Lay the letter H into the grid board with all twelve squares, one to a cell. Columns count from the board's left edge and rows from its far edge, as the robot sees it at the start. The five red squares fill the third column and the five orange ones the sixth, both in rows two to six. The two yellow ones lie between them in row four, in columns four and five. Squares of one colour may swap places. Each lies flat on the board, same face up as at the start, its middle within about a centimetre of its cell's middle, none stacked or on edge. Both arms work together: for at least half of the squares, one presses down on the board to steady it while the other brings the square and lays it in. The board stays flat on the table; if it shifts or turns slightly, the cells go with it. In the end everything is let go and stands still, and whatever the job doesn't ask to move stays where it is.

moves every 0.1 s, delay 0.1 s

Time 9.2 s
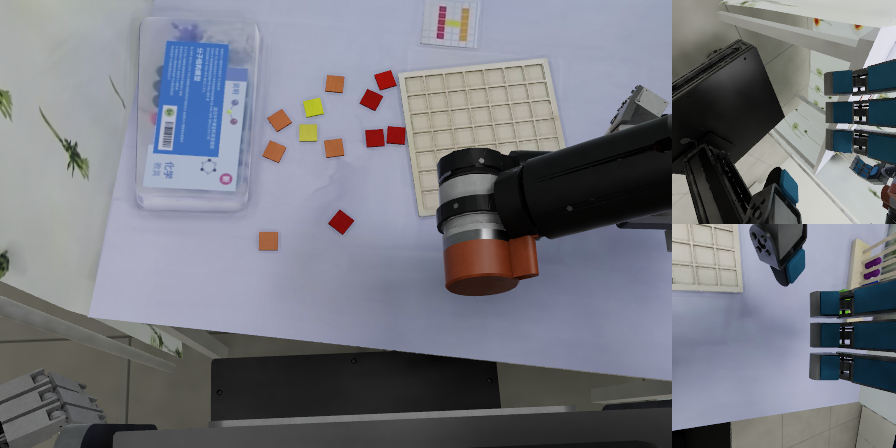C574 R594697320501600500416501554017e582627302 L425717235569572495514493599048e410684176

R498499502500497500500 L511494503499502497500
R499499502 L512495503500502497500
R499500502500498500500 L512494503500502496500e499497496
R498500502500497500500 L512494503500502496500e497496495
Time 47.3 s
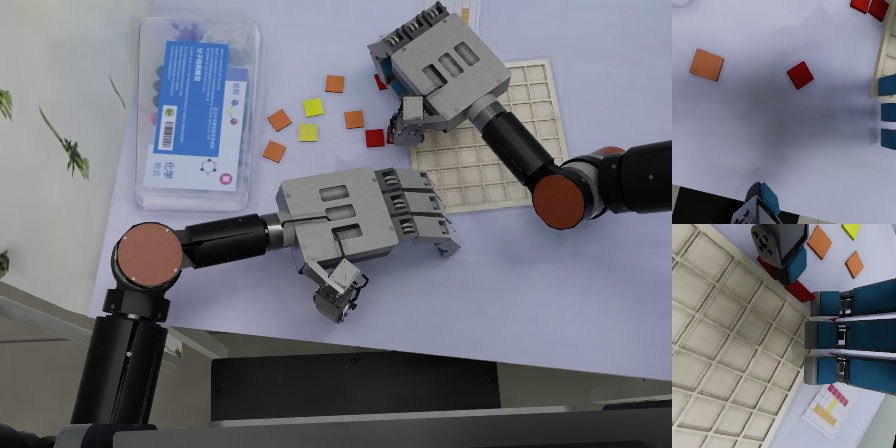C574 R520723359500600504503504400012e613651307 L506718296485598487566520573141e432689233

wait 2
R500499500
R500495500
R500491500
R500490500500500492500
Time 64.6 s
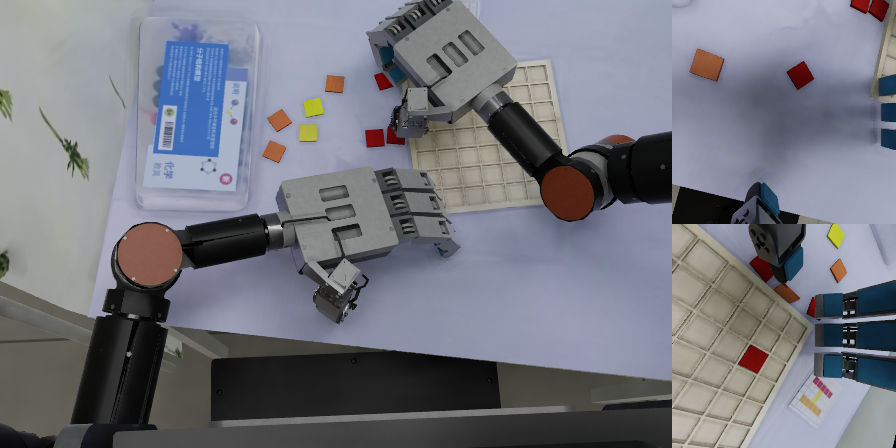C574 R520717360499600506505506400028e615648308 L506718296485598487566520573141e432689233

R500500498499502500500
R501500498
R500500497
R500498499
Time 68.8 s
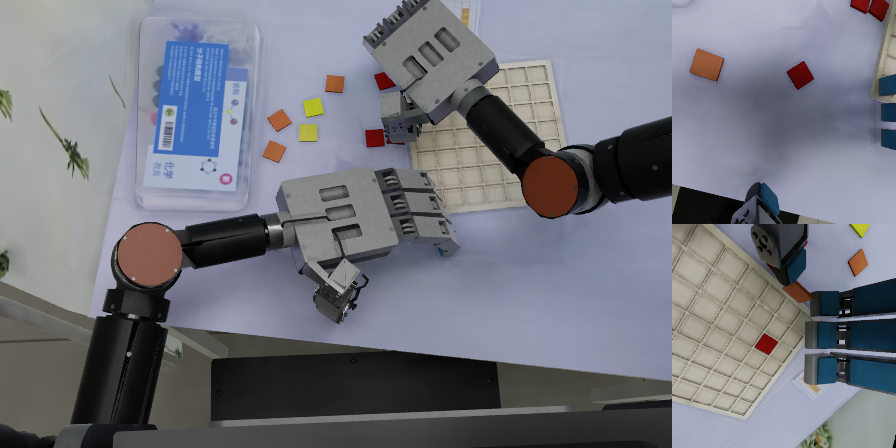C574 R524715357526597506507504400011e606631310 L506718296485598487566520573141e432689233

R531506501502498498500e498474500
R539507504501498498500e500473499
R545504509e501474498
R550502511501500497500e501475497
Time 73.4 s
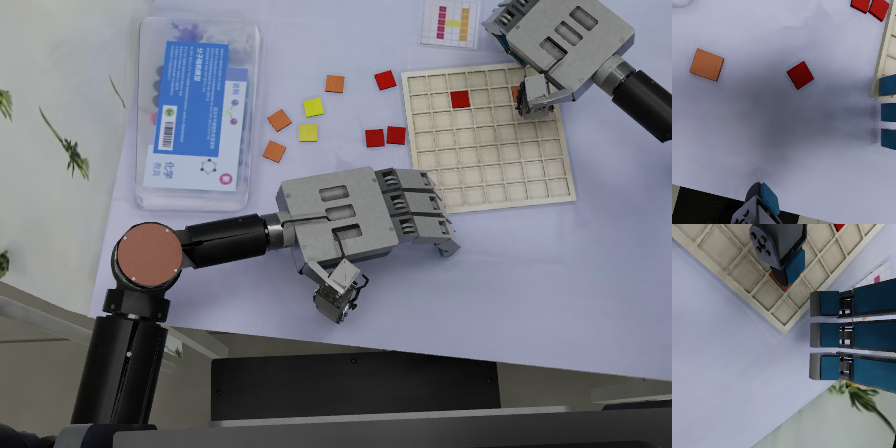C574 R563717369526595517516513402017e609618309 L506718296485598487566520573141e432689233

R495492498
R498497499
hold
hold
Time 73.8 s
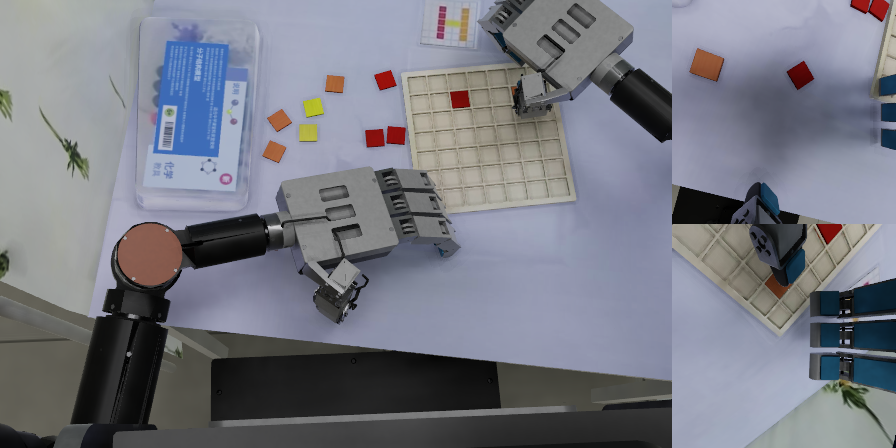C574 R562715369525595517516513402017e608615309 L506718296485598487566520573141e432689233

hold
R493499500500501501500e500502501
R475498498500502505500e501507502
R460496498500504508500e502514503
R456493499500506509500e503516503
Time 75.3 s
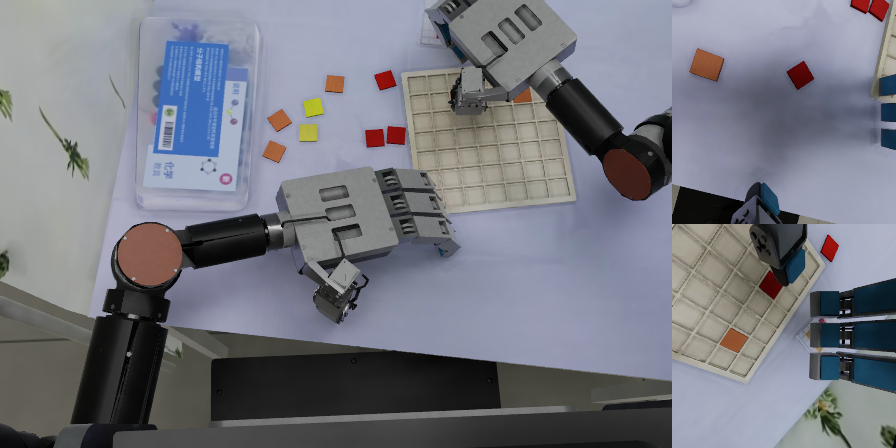C574 R539712367512598515506515401017e610625310 L506718296485598487566520573141e432689233

R455511476499499506500e497540497
R456510477499501507500e497547494
R463509482499503507500e498550490
R475509489499506506500e499548487
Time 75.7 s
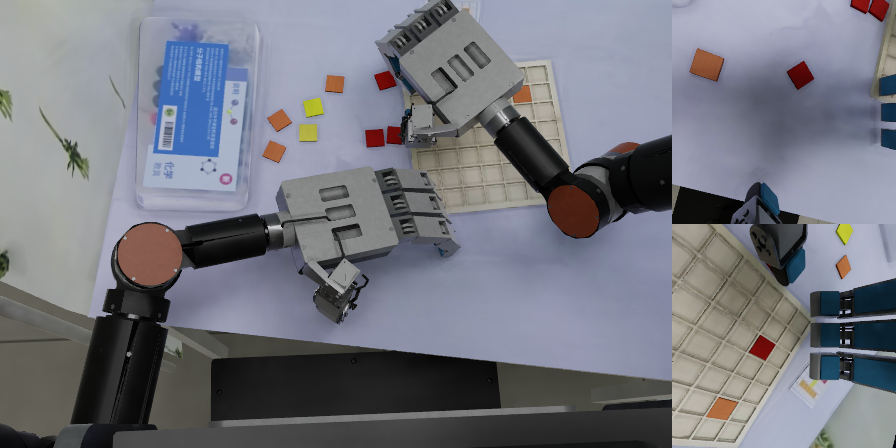C574 R522716357504599515505515401017e609641308 L506718296485598487566520573141e432689233

R488512493499508504500e499543485
R496510498499508502500e500533487
R499507498498505502500e500520491
R500503499e501507497
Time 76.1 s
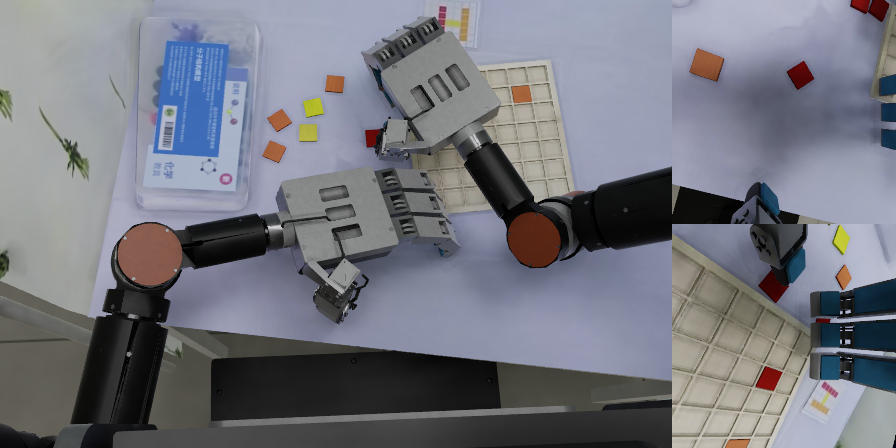C574 R517720355501599514495514401017e609657303 L506718296485598487566520573141e432689233

hold
hold
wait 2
R504505500
R508509501
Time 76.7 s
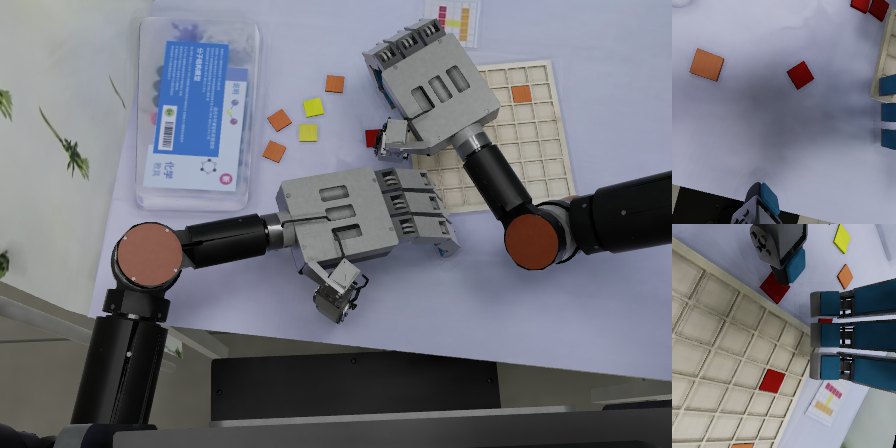C574 R517721355500599514494514401017e609659302 L506718296485598487566520573141e432689233

R507507501
R503505500
R501506500
R500504500
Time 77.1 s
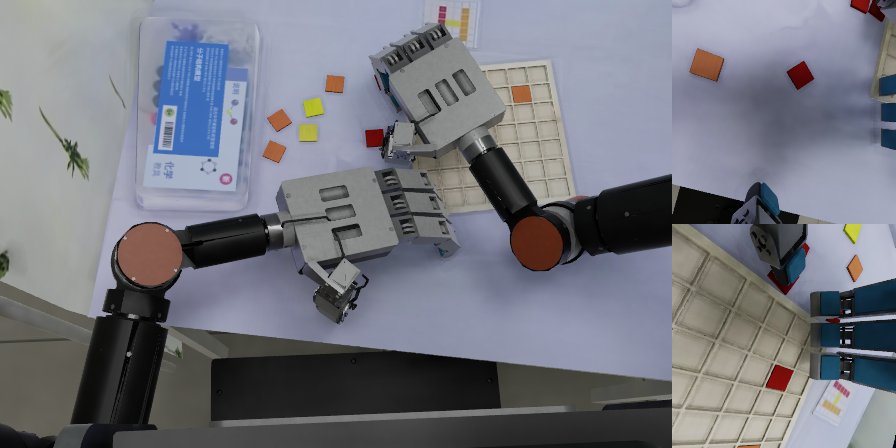C574 R519724355500599514493514401017e610660302 L506718296485598487566520573141e432689233

hold
R500500503500499499500e497494503
R500500507500498499500e497492504
R499500511501494500500
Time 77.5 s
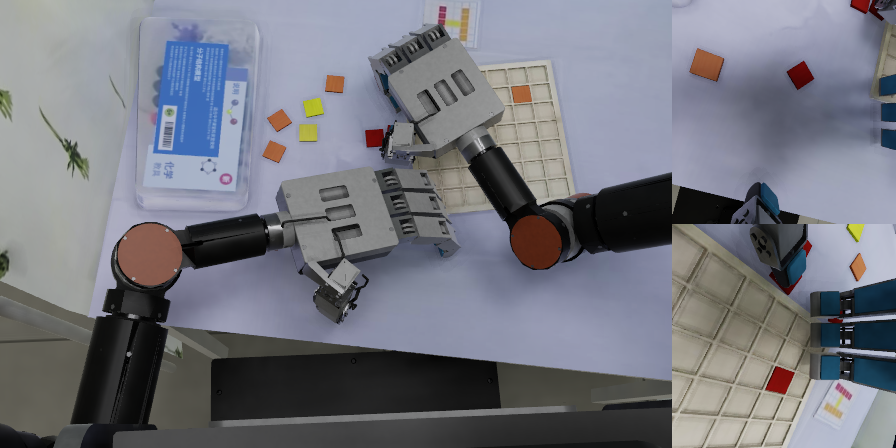C574 R519724356501599513495513401017e610659303 L506718296485598487566520573141e432689233

R498500513501490500500
R499499514501491499500
R500499513501493499500
R500499512501494500500
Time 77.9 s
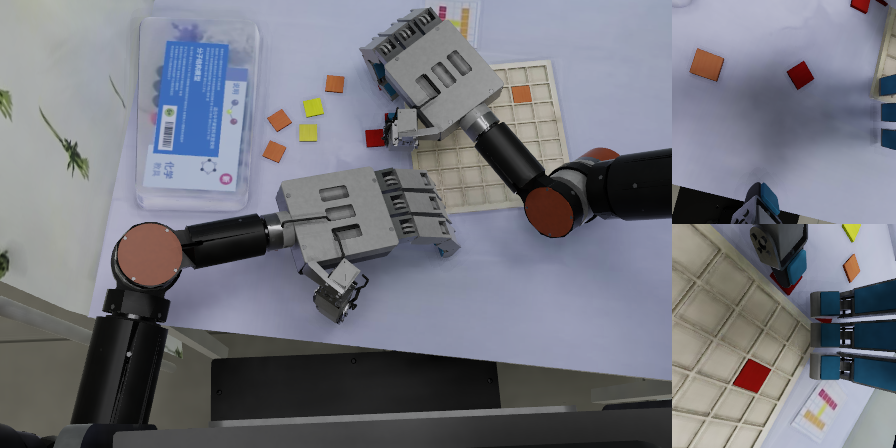C574 R518724361498599513507514401017e610655305 L506718296485598487566520573141e432689233

R500499508500497500500
R500499503
hold
R500496500
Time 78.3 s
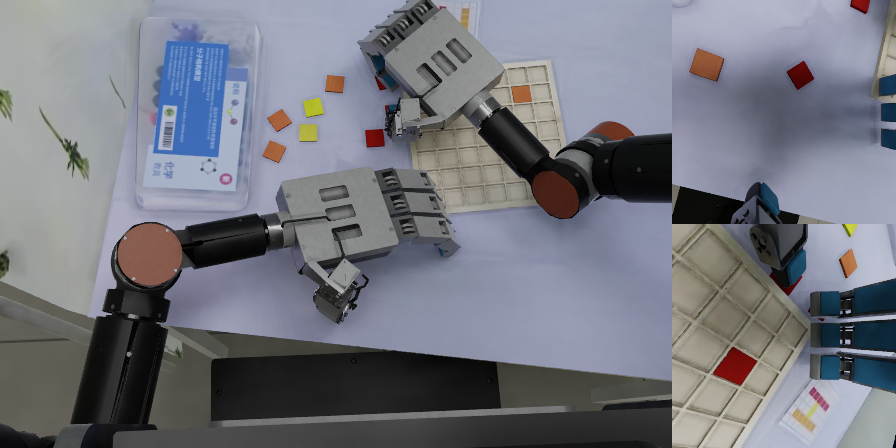C574 R518724363498599513511513402017e610653305 L506718296485598487566520573141e432689233

R500493500
R497495500
R494497500500499501500
R493498500
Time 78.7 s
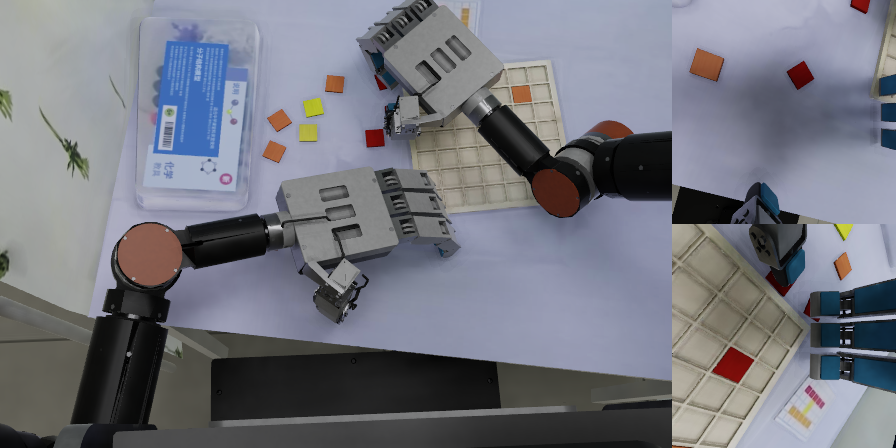C574 R517722363498599513512514402017e610652306 L506718296485598487566520573141e432689233

R495499500
R495498499500499501500
R495498499
R496499500
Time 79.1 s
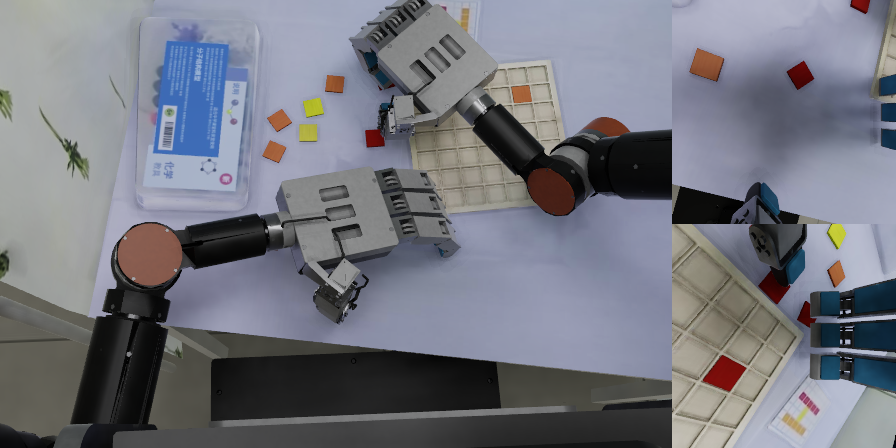C574 R514722363496599514513514402017e608652306 L506718296485598487566520573141e432689233

R496499500500500501500
R496499500
R496500500
R497499500
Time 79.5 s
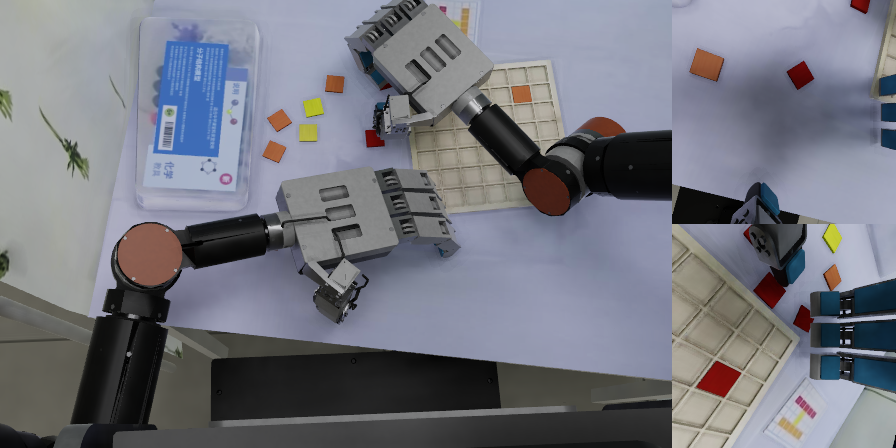C574 R513721363495599514513514402017e607652305 L506718296485598487566520573141e432689233

R498499499500500501500
R498499499
R497500500
R497500500500499501500
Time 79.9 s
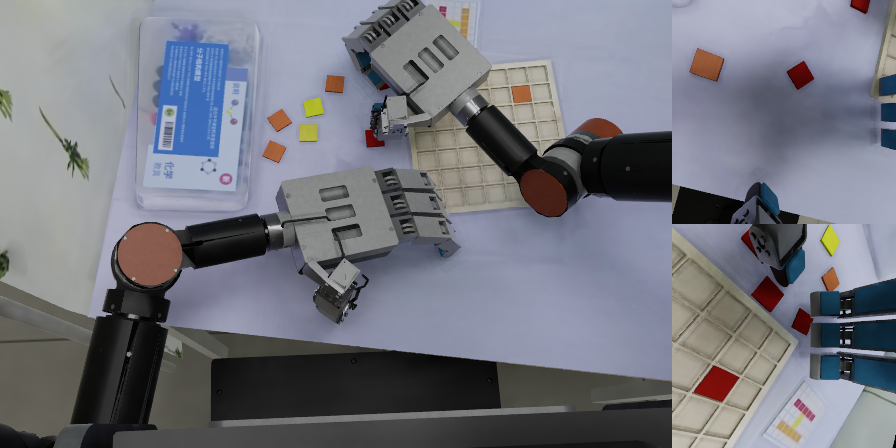C574 R512721363495599514512514402018e606653305 L506718296485598487566520573141e432689233

R497499500
R498499500
R498499500
R498499500
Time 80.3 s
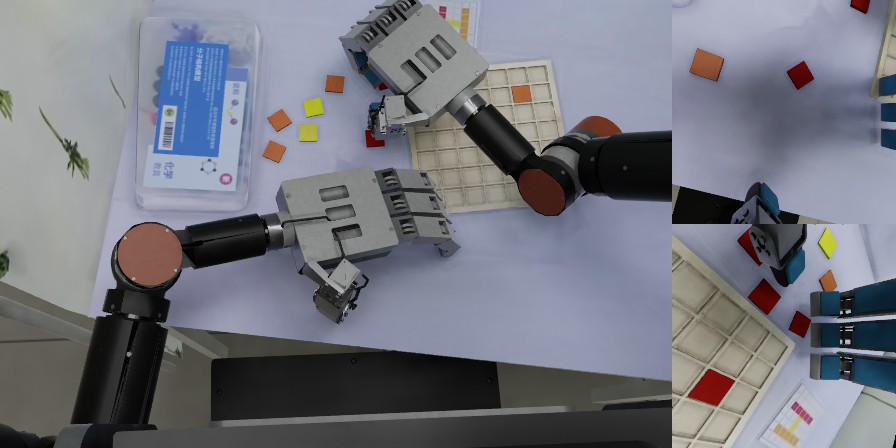C574 R511721363494599514513514402018e606653305 L506718296485598487566520573141e432689233

R497499500
R497500500499500501500
hold
hold
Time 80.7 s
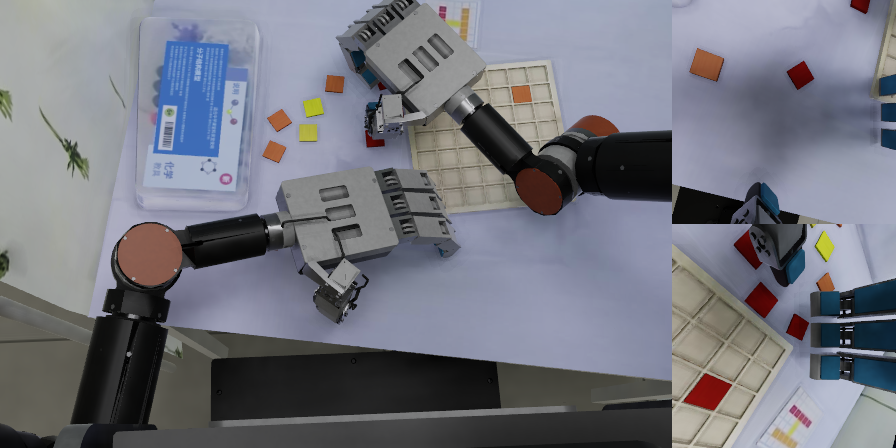C574 R510720363493599513513514402018e605653304 L506718296485598487566520573141e432689233

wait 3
R501505501
R502511502
R502510502
R501506501
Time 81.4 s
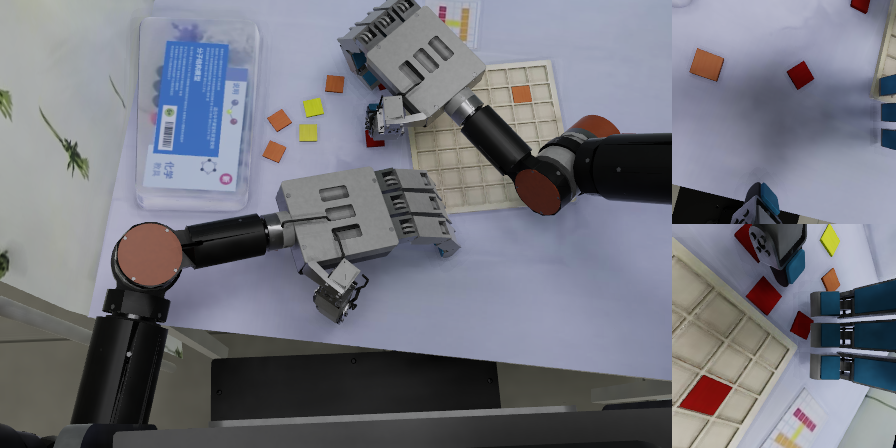C574 R510724363493599513513514402018e604654304 L506718296485598487566520573141e432689233

R501504500
R504502500
R508500500
R507500500
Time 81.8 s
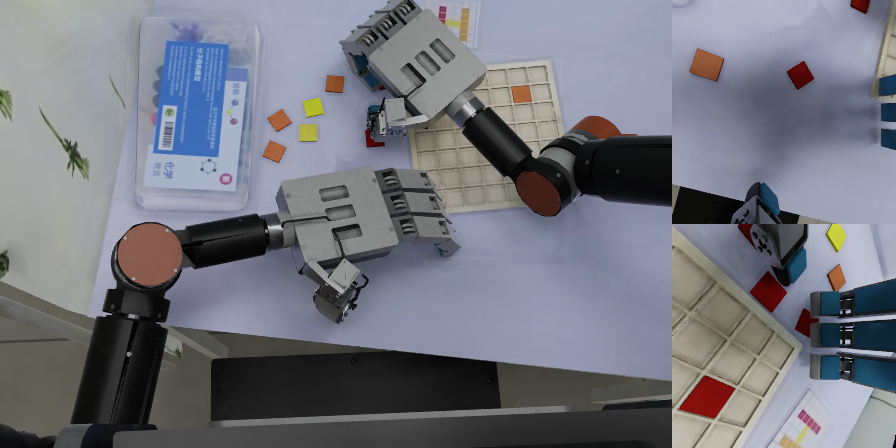C574 R511725363493599513513514402017e604655303 L506718296485598487566520573141e432689233

R504501501
R502499501
R502498500
R501496500
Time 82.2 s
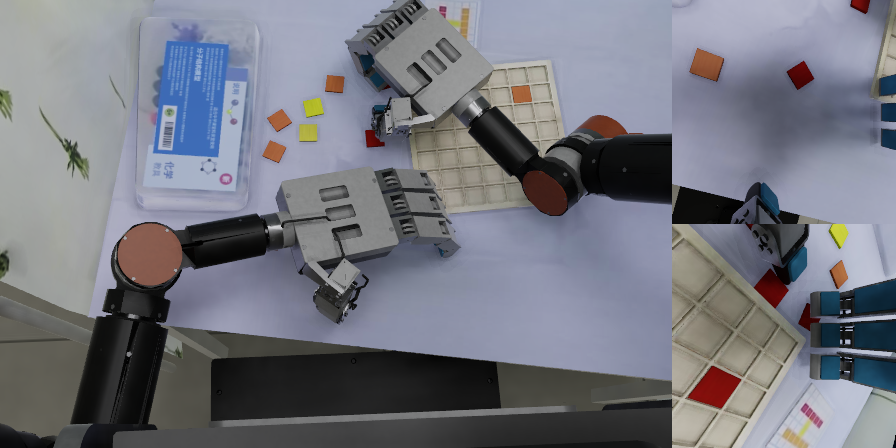C574 R513724363493599513513514402018e606654304 L506718296485598487566520573141e432689233

R501494501
R502492501
R504492501
R505493501
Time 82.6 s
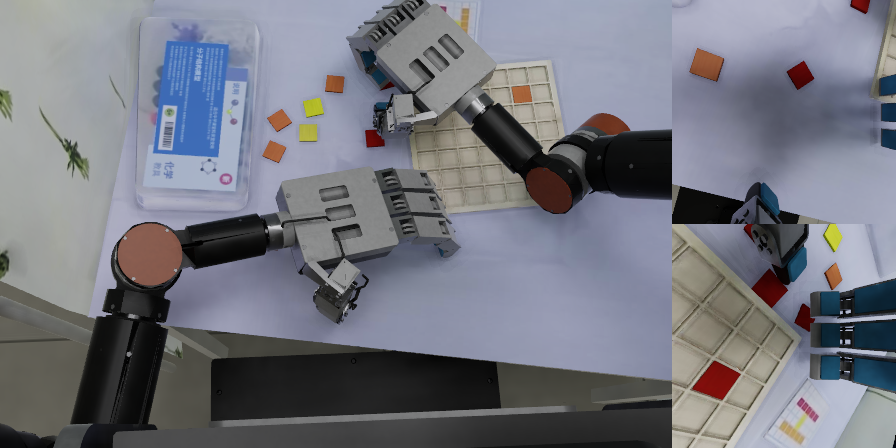C574 R514722363493599513513514402018e608653305 L506718296485598487566520573141e432689233

R506494501
R506495501
R507496501
R507497501
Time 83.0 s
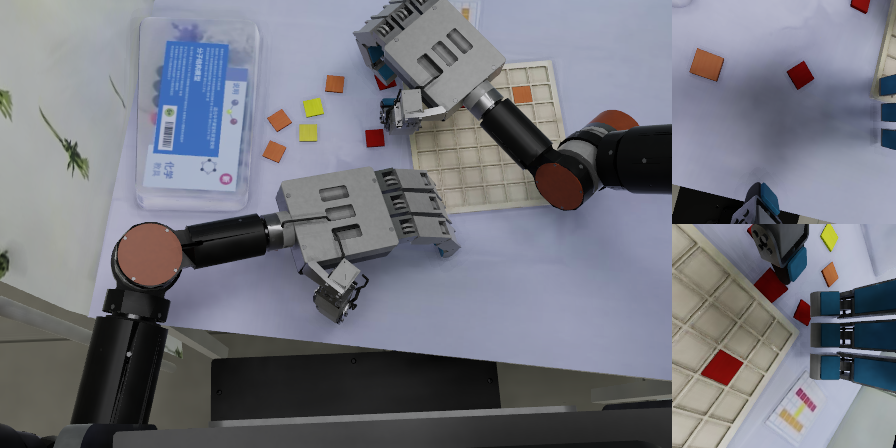C574 R516719364493599513513514402018e611650307 L506718296485598487566520573141e432689233

R507498501
R506499500
R506500501
R503500501
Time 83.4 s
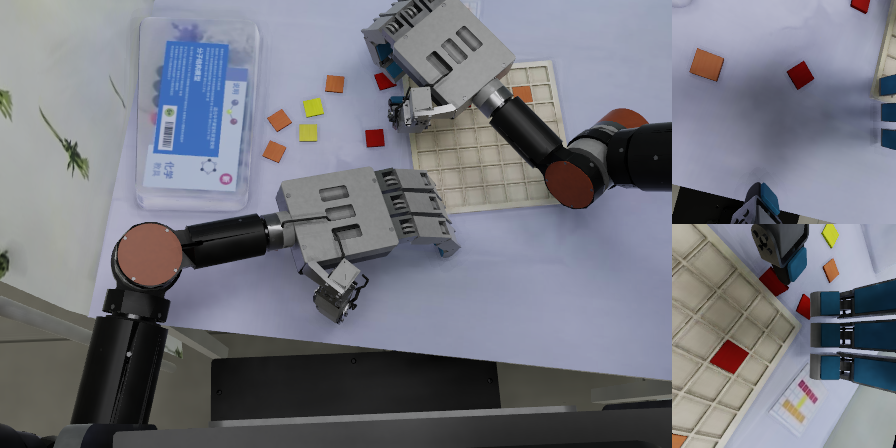C574 R518718364493599513513514402017e613650307 L506718296485598487566520573141e432689233

hold
R500499500
R501498500
R501496500
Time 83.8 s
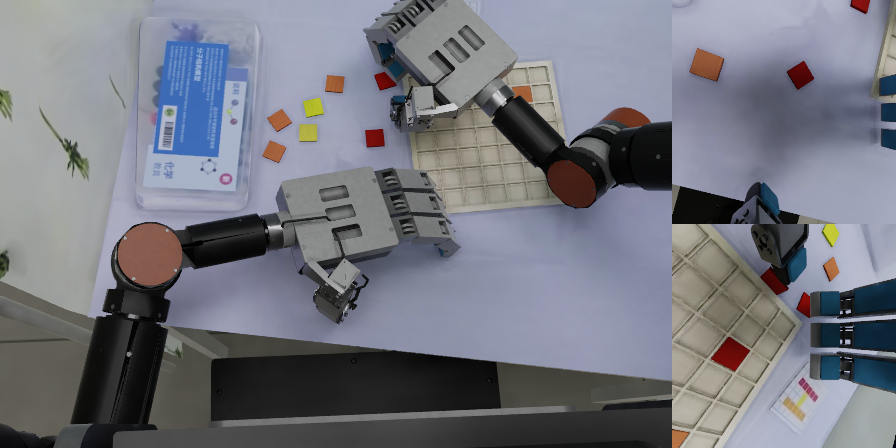C574 R519718364493599513513514402017e614649307 L506718296485598487566520573141e432689233

R500495500
R501498498499501499512
R502500496498503499512
R501500495497503499505
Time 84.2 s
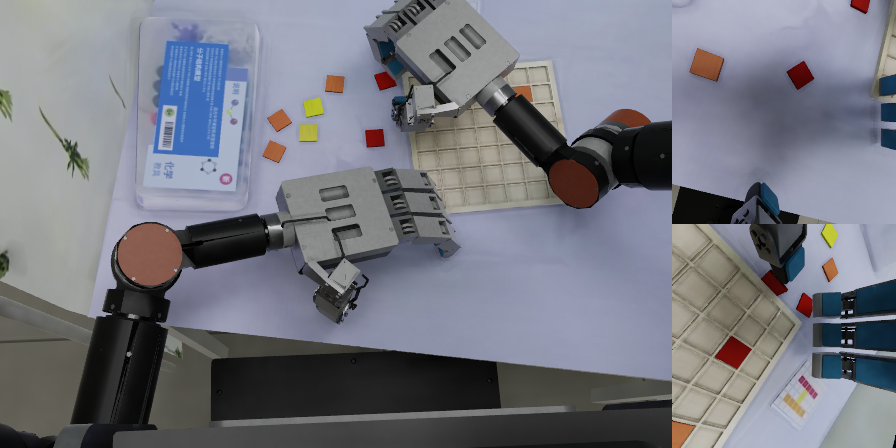C574 R519717363494599512512513402025e614648308 L506718296485598487566520573141e432689233

R501501495497502499500
R501500496498502499500
R500500497
R500500498499502499500
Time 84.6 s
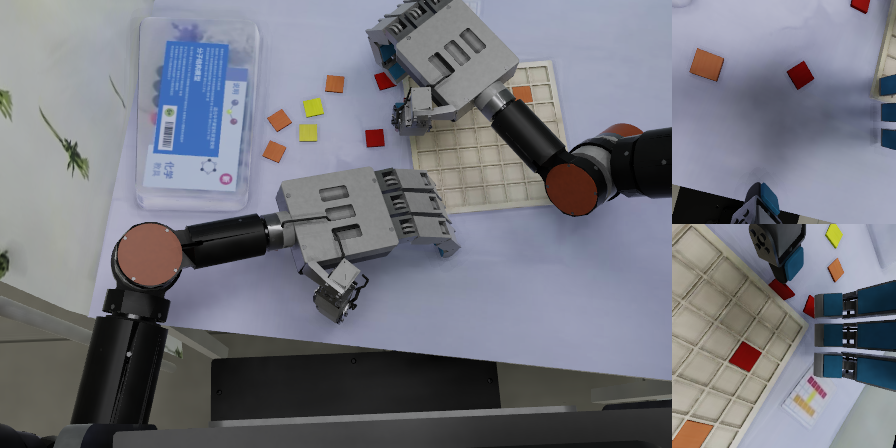C574 R520717361496600509509509401027e615648308 L506718296485598487566520573141e432689233

R501500497498502499500
R500500496498501500500
R501500498499502499500
R501500498
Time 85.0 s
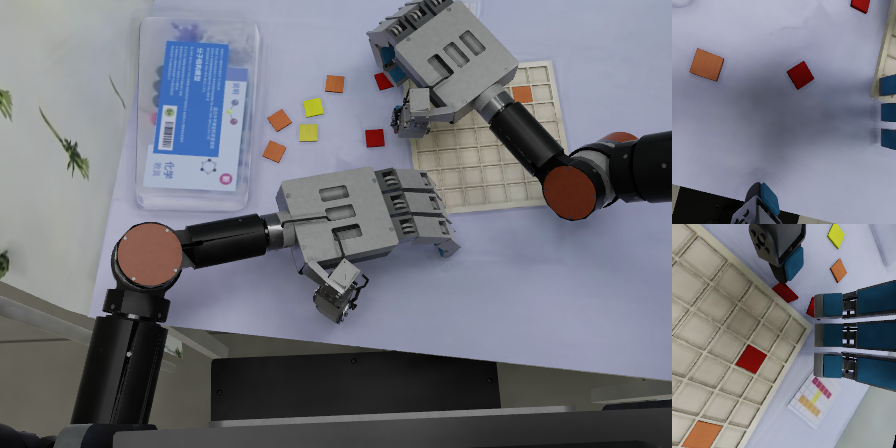C574 R521717360499600507505507400027e615648308 L506718296485598487566520573141e432689233

R500500498499501500500
R500500498498501500500
R500500497498501499500
R501500498
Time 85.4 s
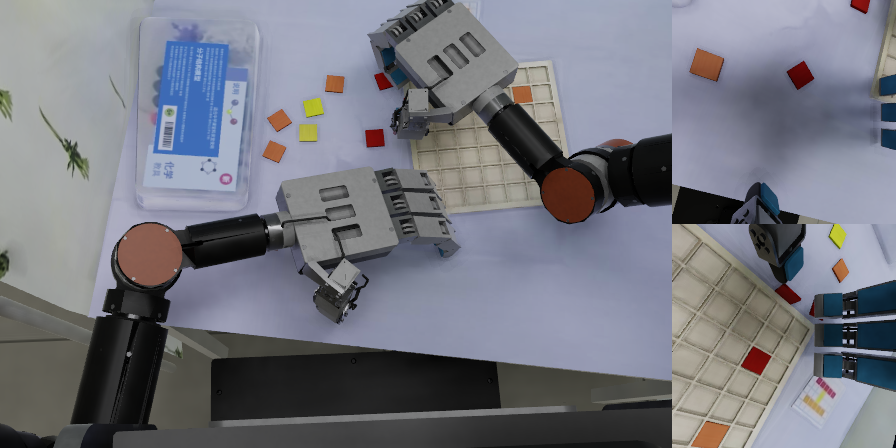C574 R521717359499600505504505400027e615648308 L506718296485598487566520573141e432689233

R501500498499501500500
hold
R500499499
R500497499
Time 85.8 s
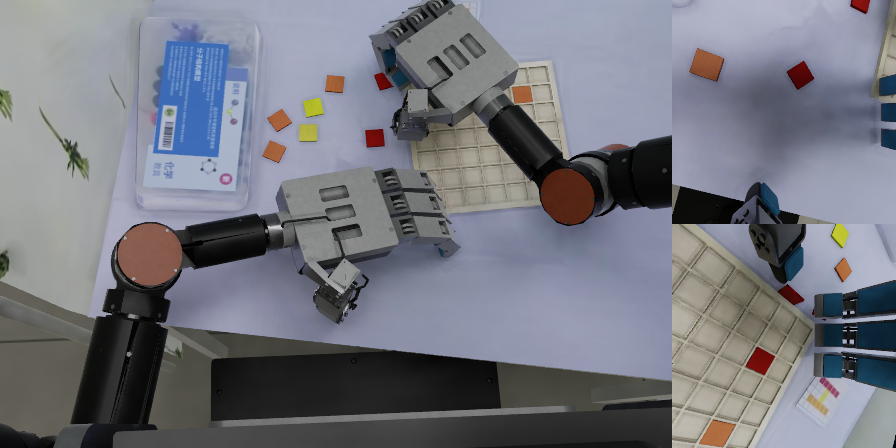C574 R521717359500600504503504400027e616648308 L506718296485598487566520573141e432689233

R500498500
hold
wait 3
R500504501
R499509501
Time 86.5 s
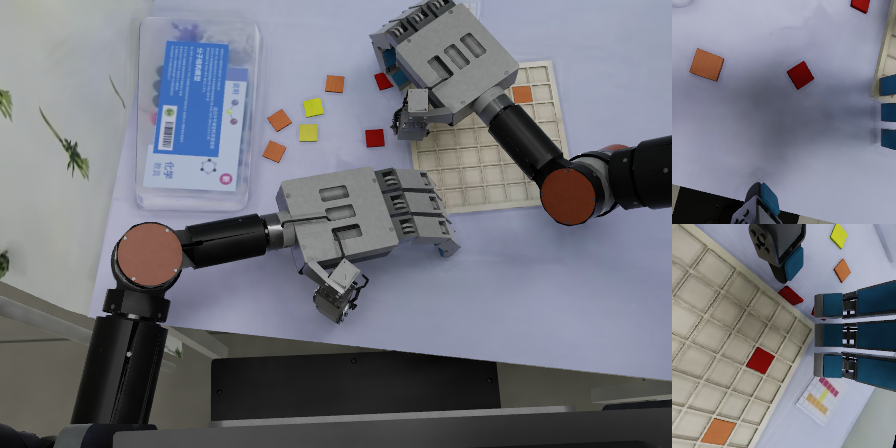C574 R521717359500600504503504400027e616648308 L506718296485598487566520573141e432689233

R499510500
R500506500
R500505500
R499507499
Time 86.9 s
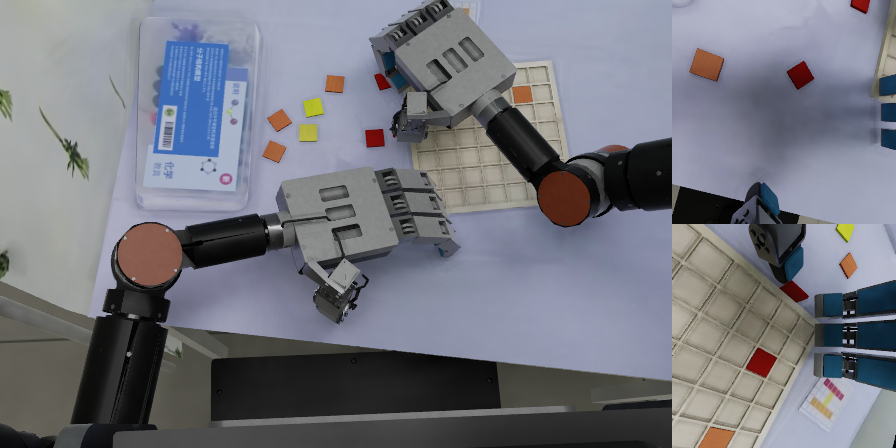C574 R521721359500600504503504400027e614650307 L506718296485598487566520573141e432689233

R499506499
R500503500500500500493
R500501500500500500493
R500501499500500500486
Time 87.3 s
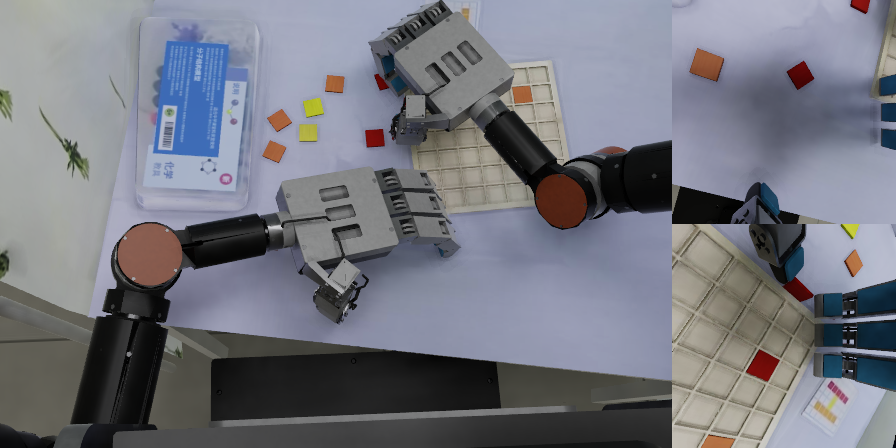C574 R521722359500600504503504400021e614651307 L506718296485598487566520573141e432689233

R500501499500500500489
hold
hold
hold
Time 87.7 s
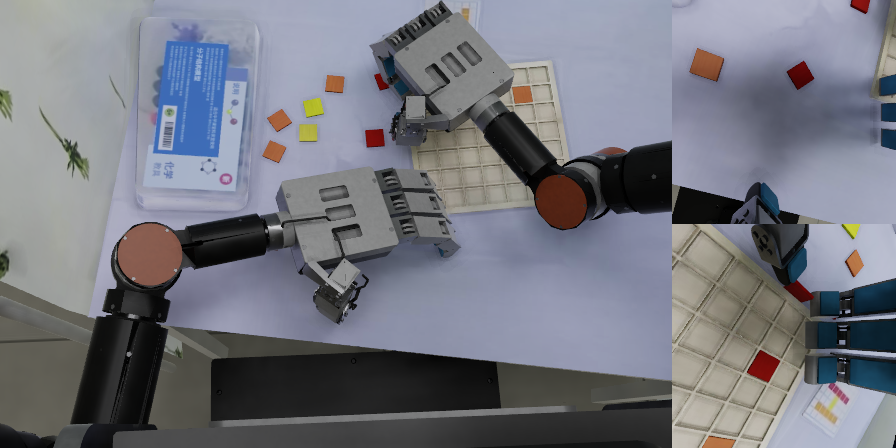C574 R521722359500600504503504400012e614651307 L506718296485598487566520573141e432689233

R500500500
R500499500
R500495500
R500491500
R500490501500501492500
R500490501500501484500
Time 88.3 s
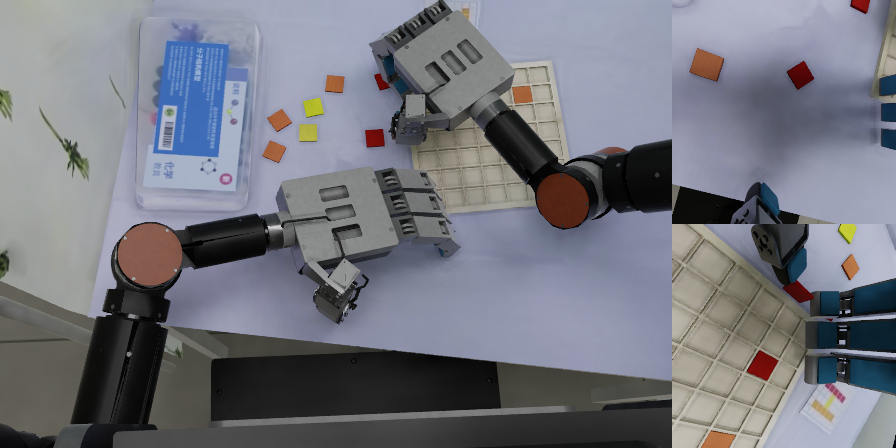C574 R521720359503600504503504400012e614649307 L506718296485598487566520573141e432689233

R497488499499500484500
R498488500499500483500
R498493500500500491500
R497497499
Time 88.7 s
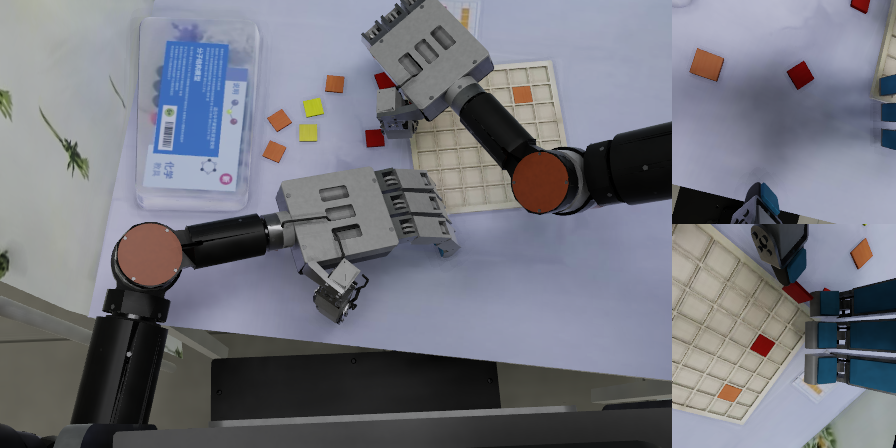C574 R521716359527596504503503400011e608641309 L506718296485598487566520573141e432689233

hold
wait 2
R500500499e500498500
R502500495500499500500e499491501
R506501492501497500500e499482503
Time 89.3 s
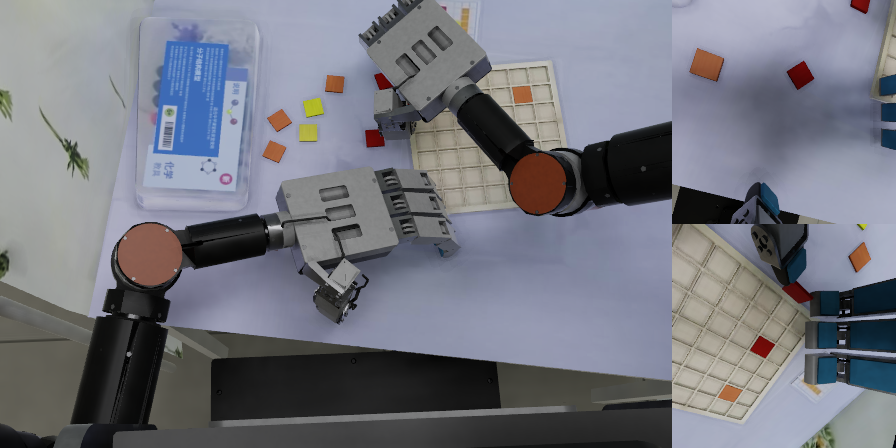C574 R521716358527596504503503400011e607638309 L506718296485598487566520573141e432689233

R514503492501497500500e499476503
R523504493501498499500e499473502
R531505496501498497500e499472501
R537506500501499496500e500473500
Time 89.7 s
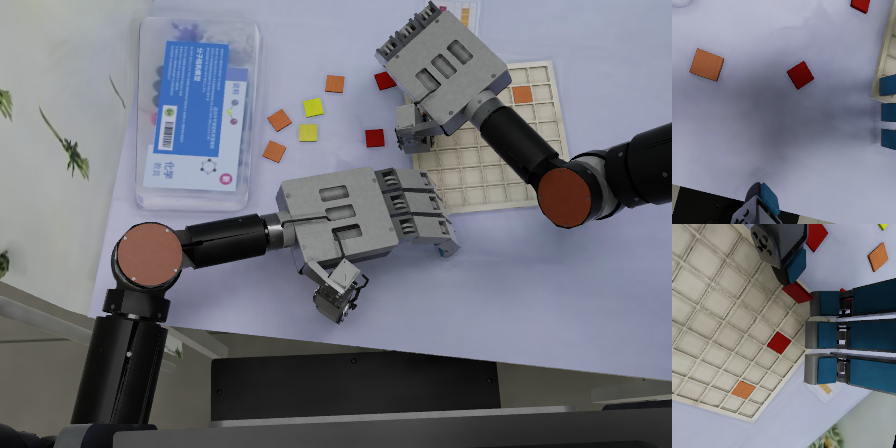C574 R528718355527596505507504400011e606630310 L506718296485598487566520573141e432689233

R538504504501501497500e500477499
R533502504e501482499
R522500504e501488499
R509500502e500495500
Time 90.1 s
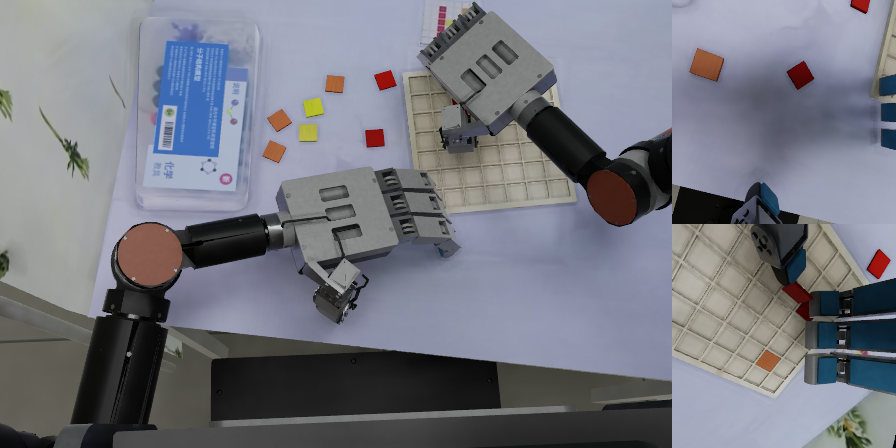C574 R543719356529595506506504400011e606621310 L506718296485598487566520573141e432689233

R502499501
hold
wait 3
R500505500
R500509500
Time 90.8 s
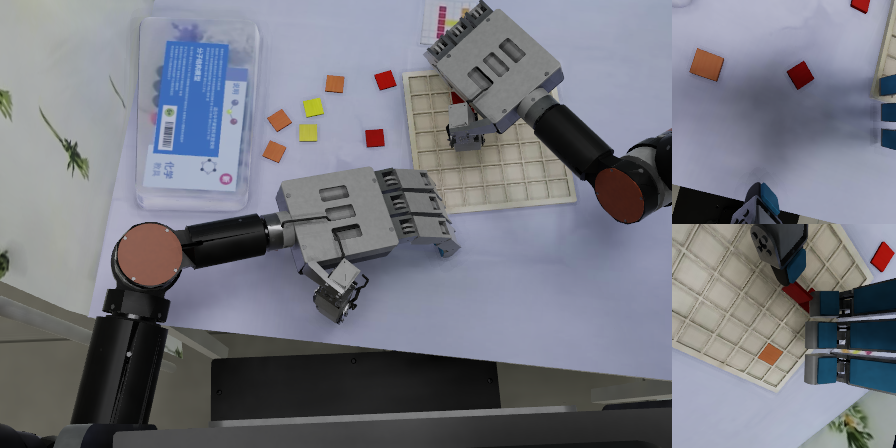C574 R543720357530595506506505400012e606620310 L506718296485598487566520573141e432689233

R500507499
R500504500
R500502500
hold
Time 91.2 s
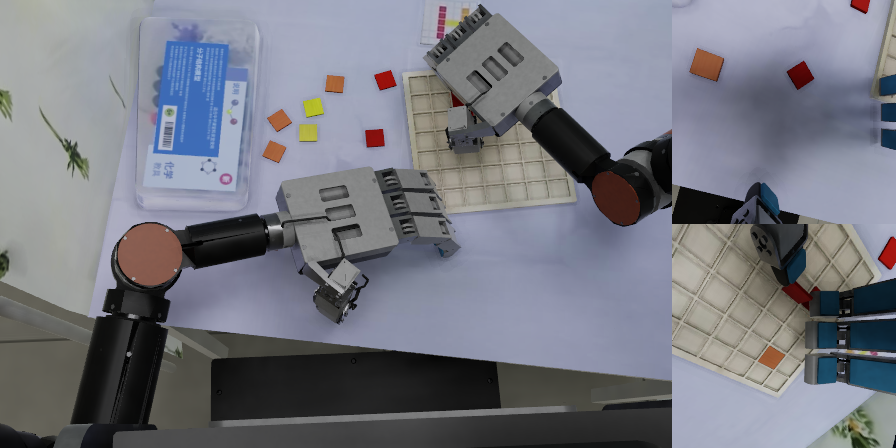C574 R543722357530595506506505400011e606622310 L506718296485598487566520573141e432689233

R500501500500500499522
R500500500500500499522
R500499499500500500510
R500499500
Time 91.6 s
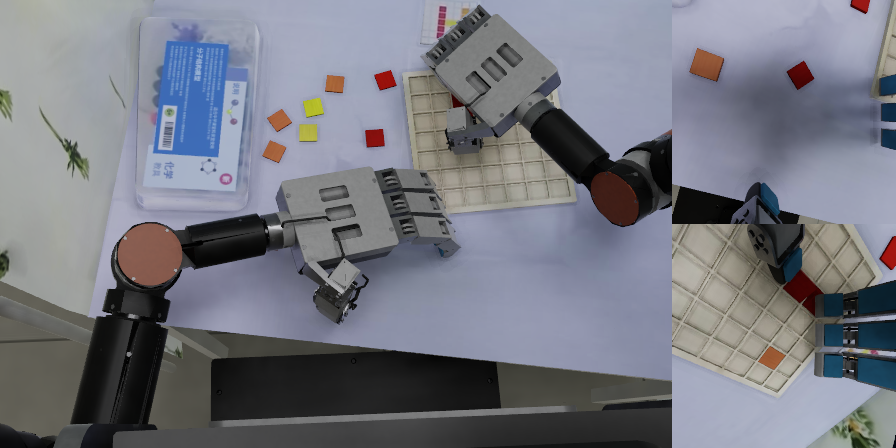C574 R543722357530595506506504400029e606622310 L506718296485598487566520573141e432689233

R500497500
R500495500
R500497507503497501488
R501499513506493502488
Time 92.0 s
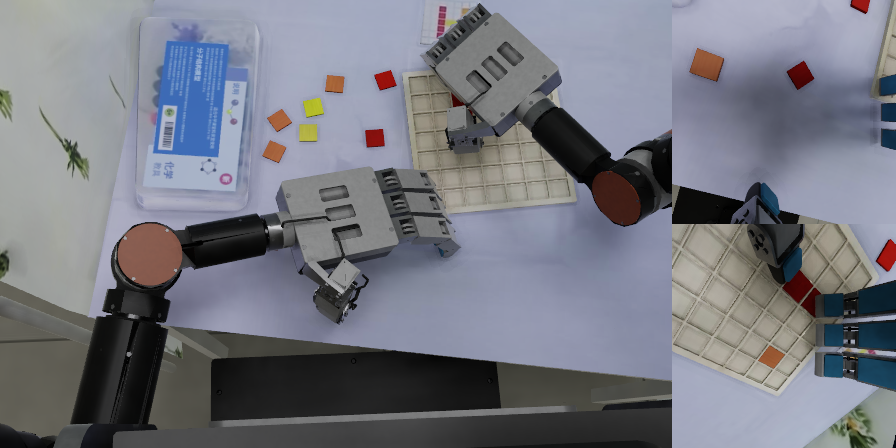C574 R543720358529595509508506401024e606622310 L506718296485598487566520573141e432689233

R503500513507492502500
R502500509505495502500
R501505505
R500508502
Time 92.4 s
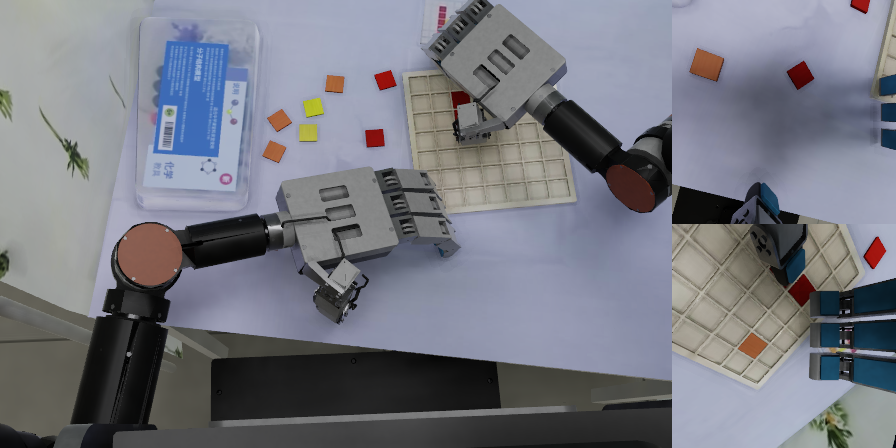C574 R544721362525595517515514402017e608625310 L506718296485598487566520573141e432689233

R501505500
R503501500
R503501500
R503501501
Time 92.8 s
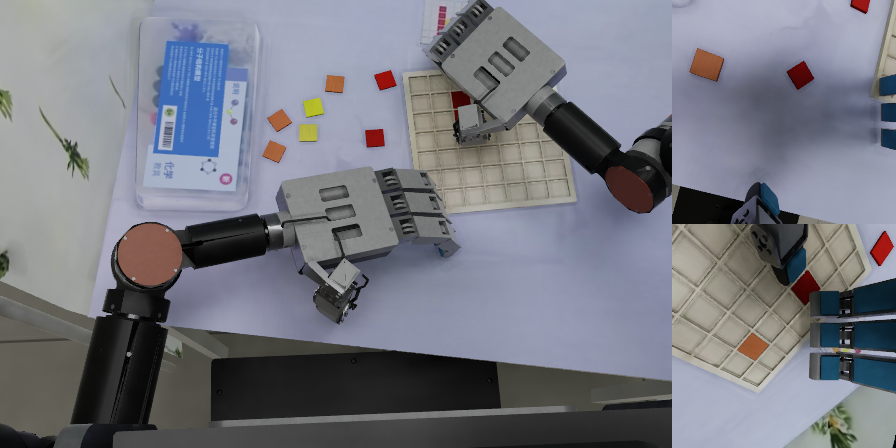C574 R544723362525595517516514402017e609626310 L506718296485598487566520573141e432689233

R502498500
R501495500
R498492499
R495489497
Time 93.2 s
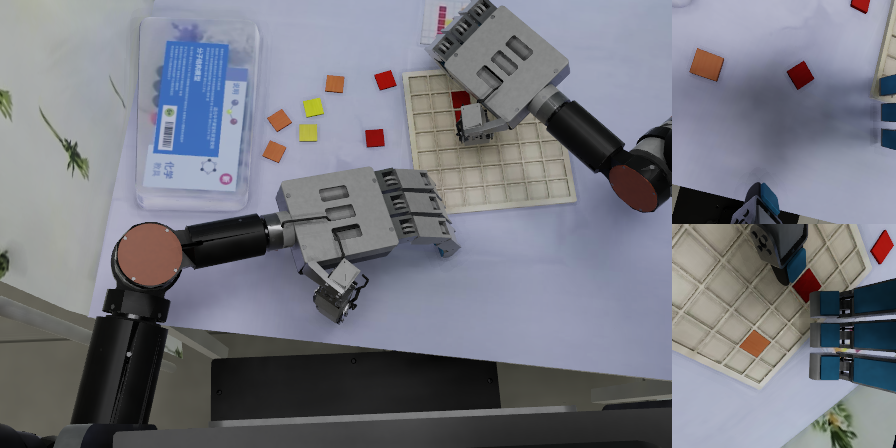C574 R545721362525595517516513402017e609625310 L506718296485598487566520573141e432689233

R493488496
R493488495
R493489495
R495492497
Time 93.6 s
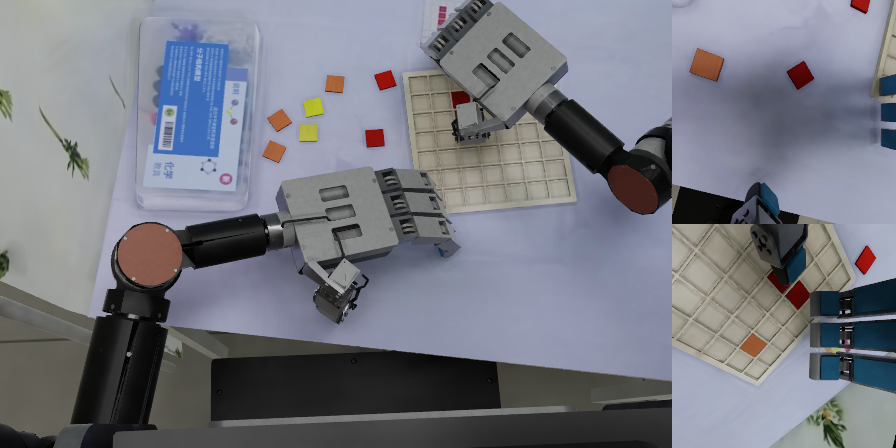C574 R542716360525595517515513402017e608621310 L506718296485598487566520573141e432689233

R498496499
hold
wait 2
R493501498500499501500e499503500
R476502494499497504500e499513501
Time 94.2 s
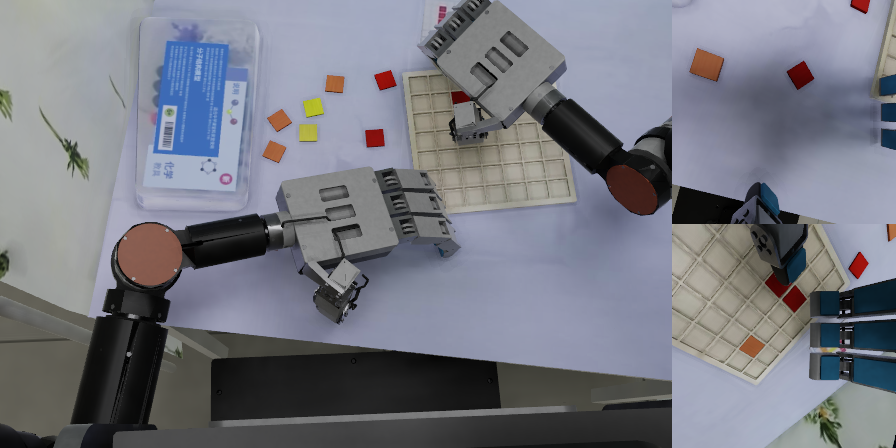C574 R541715359525595517516514402017e608621310 L506718296485598487566520573141e432689233

R459502489499496508500e499524501
R451501488499497510500e499534500
R452501491498499511500e499538498
R461501497498501511500e500539496
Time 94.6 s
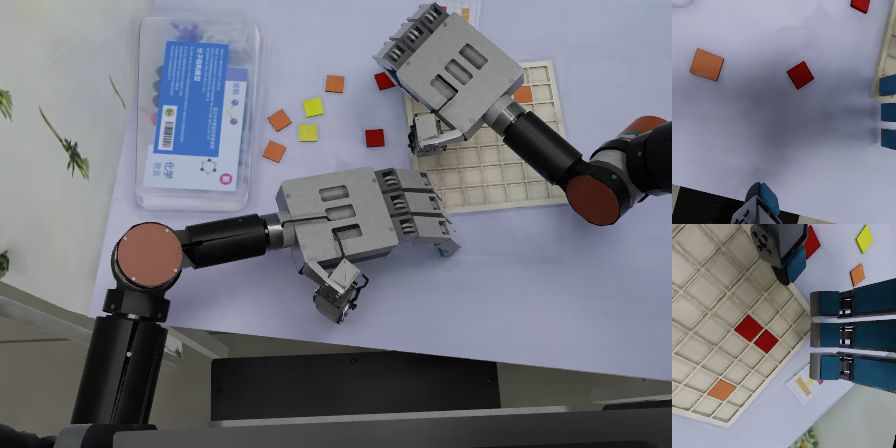C574 R523715355512598517519514403017e607631310 L506718296485598487566520573141e432689233

R473502502499503509500e501536494
R485505504499504506500e501529494
R492504503499502503500e501518496
R498503501e501506498
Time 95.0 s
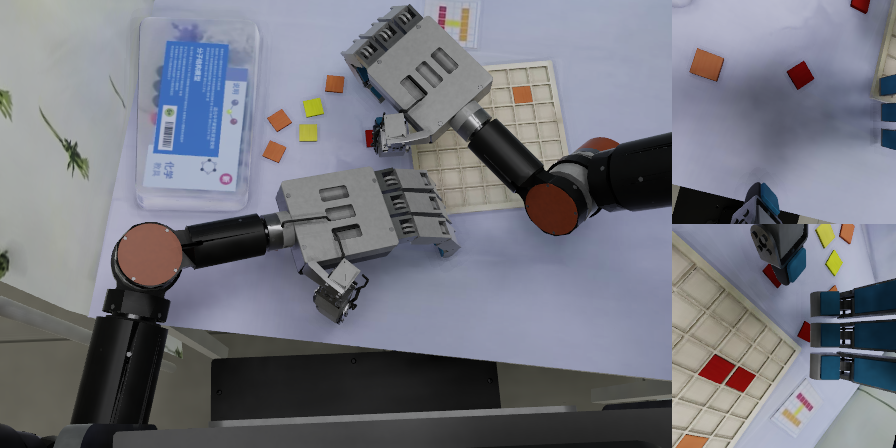C574 R512716355501599515514515402018e607645308 L506718296485598487566520573141e432689233

hold
hold
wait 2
R495499499500500501500e499504499
R483500497500499504500e496516495
